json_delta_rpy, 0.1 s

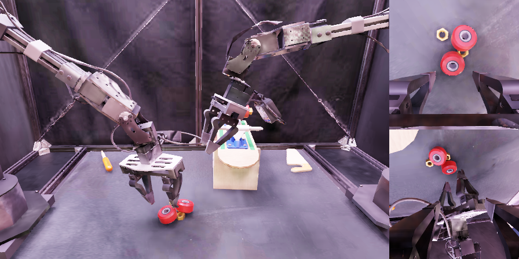R 33 -7 194, -12 39 -91, -99 -8 10, 57. L 23 98 58, 8 -27 -96, -50 -84 20, 57. Camera -467 43 409, 94 -4 -34, -4 -100 0

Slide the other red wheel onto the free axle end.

{"right": {"grip": 1.00}, "left": {"position": {"x": 1.1, "y": -2.3, "z": -6.2}, "rotation": {"roll": 0.0, "pitch": -0.2, "yaw": -0.4}, "grip": 1.00}}
